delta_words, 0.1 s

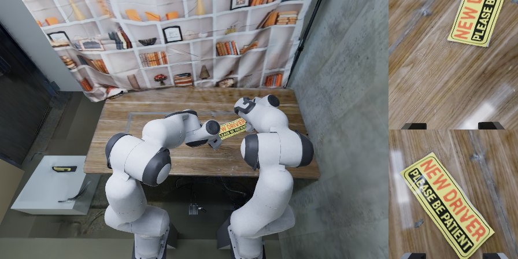R 326 1038 720, -20 94 27, 25 -22 94, 43. L 54 1044 598, -10 93 36, 67 33 -67, 39. Camera 1225, 0 85 53, 100 0 0

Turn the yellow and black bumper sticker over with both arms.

R right 15 down 46 away 64 tipaway 6 ccw 15 tipright 2 open 1 L right 63 down 47 away 40 tipaway 2 cw 7 tipleft 5 open 1
